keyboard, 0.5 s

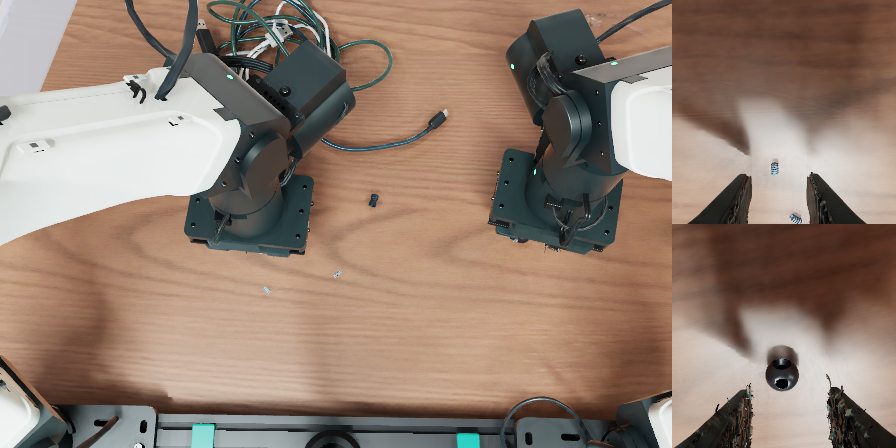R 178 653 211, 0 100 -1, 97 0 -25, 35. L -80 656 206, 0 100 -1, 99 0 -12, 28. Camera 685, -1 95 32, 100 1 0

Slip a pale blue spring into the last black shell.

R> a1 f3 L> a1 f2 w1 x6
